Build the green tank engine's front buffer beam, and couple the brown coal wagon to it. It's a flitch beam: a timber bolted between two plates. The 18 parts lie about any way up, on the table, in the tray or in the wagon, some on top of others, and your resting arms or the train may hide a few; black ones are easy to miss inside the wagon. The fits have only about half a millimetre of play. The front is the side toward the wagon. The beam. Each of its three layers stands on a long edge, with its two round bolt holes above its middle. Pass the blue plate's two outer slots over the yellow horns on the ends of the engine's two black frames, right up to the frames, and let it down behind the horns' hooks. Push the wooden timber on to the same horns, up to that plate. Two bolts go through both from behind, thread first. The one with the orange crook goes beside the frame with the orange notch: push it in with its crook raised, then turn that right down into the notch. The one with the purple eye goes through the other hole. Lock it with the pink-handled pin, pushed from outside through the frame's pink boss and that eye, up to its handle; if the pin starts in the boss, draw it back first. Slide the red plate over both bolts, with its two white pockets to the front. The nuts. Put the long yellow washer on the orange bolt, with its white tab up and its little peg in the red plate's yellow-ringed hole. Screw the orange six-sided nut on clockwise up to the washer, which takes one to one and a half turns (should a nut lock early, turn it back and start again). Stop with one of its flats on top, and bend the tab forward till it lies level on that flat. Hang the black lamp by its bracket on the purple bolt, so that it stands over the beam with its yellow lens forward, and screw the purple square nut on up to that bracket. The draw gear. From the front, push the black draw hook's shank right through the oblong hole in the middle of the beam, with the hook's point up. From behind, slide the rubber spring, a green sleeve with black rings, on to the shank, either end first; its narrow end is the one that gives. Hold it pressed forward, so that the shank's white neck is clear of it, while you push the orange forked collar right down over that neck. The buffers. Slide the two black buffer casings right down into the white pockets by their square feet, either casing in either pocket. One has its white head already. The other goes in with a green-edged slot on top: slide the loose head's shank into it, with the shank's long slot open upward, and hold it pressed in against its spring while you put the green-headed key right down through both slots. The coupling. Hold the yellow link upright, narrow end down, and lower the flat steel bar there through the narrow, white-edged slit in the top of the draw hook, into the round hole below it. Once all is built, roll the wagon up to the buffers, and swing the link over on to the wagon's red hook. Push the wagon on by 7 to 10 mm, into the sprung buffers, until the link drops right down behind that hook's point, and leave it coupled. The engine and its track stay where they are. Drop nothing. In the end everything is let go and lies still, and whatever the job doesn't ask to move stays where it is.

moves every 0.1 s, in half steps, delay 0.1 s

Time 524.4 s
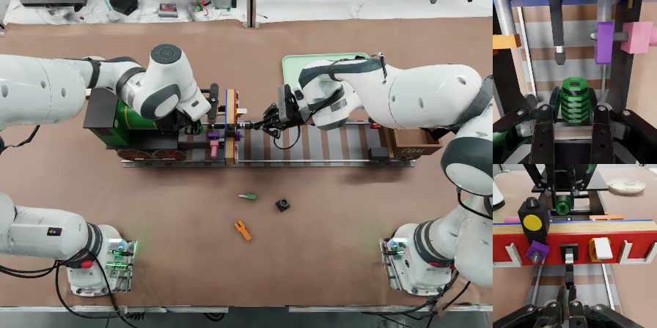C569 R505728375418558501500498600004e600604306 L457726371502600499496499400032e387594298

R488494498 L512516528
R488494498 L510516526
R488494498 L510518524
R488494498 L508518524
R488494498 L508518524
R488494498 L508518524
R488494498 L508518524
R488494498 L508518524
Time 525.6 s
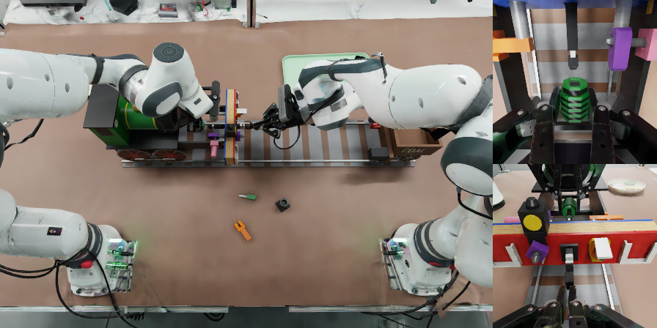C569 R505728375418558501500498600004e600604306 L458728374502600500499500400032e387595302

R488492498 L504504502
R488492498
R488494498
R488494498
R488494498
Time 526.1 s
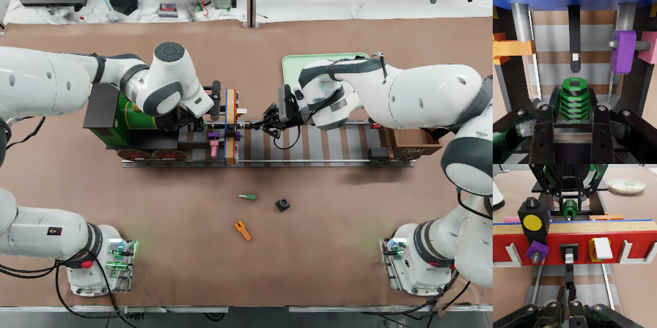C569 R505728375418558501500498600004e600604306 L458728374503600499499500400032e387595304

R488492498 L510502498
R488494498 L516500498500500502490
R488494498 L522500498
R488494498 L526500496500500504490
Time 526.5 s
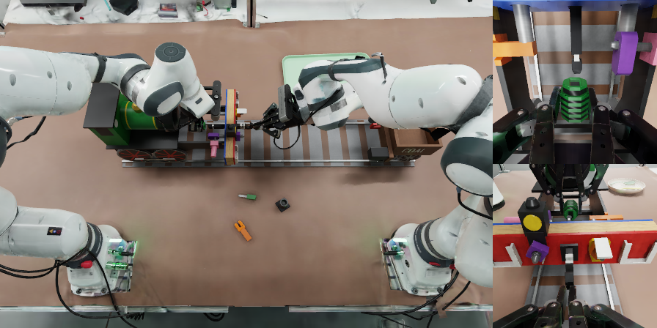C569 R505728375418558501500498600004e600604306 L459728375502600500499500400032e388596304

R488494498 L526500494
R488494498 L526500492498500506490
R488492498 L520498490
R488494498 L514498490
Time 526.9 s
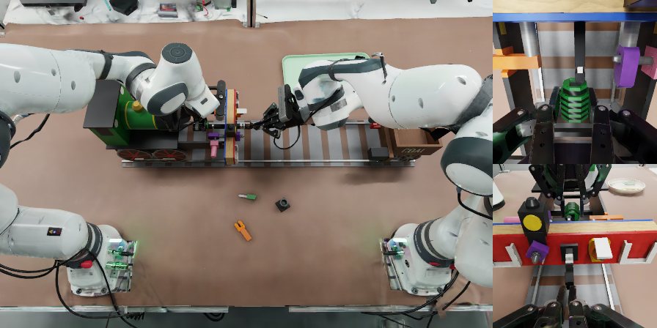C569 R505728375418558501500498600004e600604306 L461728375501600501499501400032e388596306

R488494498 L514498490
R488494498 L512498490
R488494498 L512498490
R488494498 L512498490
R488494498 L512498490
R488494498 L512498490
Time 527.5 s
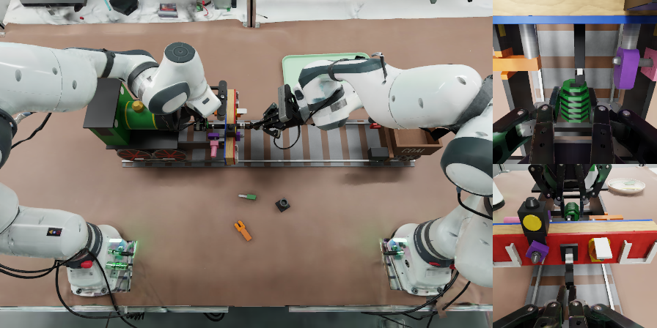C569 R505728375418558501500498600004e600604306 L461728375500600501499501400032e388597307

R488492498 L510498492
R488492498 L506498498
R488492494
R488492494 L494500500
